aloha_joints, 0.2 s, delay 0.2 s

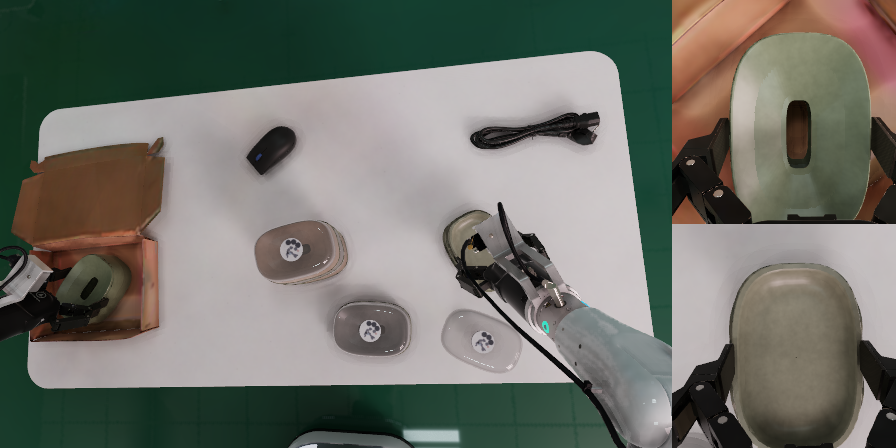R joints 82 -45 -66 51 -91 -47 54, 527 -323 51, 40 22 -89, 50 -87 1, 87. L joints -77 38 47 -38 91 63 -28, 451 425 45, 31 -21 -93, -57 -82 -1, 96. Camera 456 -200 894, 13 16 -98, 2 -99 -16
[-1.352, 0.663, 0.824, -0.668, 1.595, 1.094, -0.484, 0.93, 1.437, -0.786, -1.150, 0.894, -1.590, -0.823, 0.949, 0.85]

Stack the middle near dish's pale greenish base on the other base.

[-1.352, 0.663, 0.824, -0.668, 1.596, 1.094, -0.484, 0.82, 1.431, -0.793, -1.148, 0.892, -1.589, -0.820, 0.950, 0.72]
